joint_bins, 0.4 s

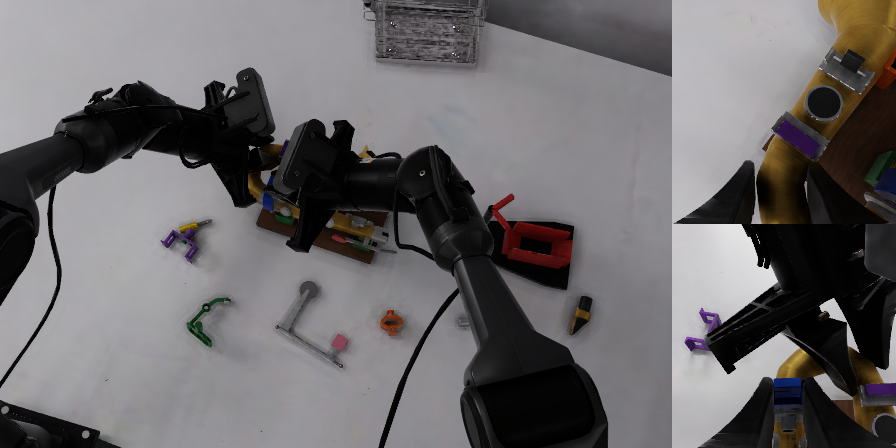R joints 30 136 -106 64 50 -94, 388 135 111, 0 80 -60, 100 1 0, 13. L joints -5 116 -68 -60 32 100, 444 178 64, 39 -46 -80, -81 -58 -6, 28. Camera 91 -45 899, 32 12 -94, 34 -94 0

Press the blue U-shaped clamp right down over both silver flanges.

128 128 127 128 129 128 0 127 128 128 128 127 127 0
